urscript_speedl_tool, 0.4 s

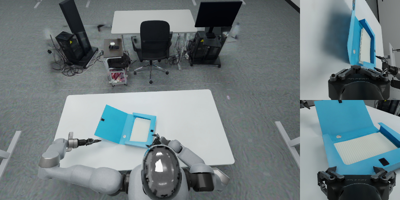R -11 1331 464, -66 63 41, 52 0 85, 102. L -419 1271 436, 81 52 29, 54 -84 0, 0. Camera 1383, 0 83 56, 100 0 0

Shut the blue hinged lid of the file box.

speedl(in_tool([0.000, 0.000, 0.000, 0.00, 0.00, -0.01]), a=5) # right
rq_move(0) # right
speedl(in_tool([0.025, -0.144, 0.016, -0.08, 0.58, -0.08]), a=5) # left
rq_move(255) # left
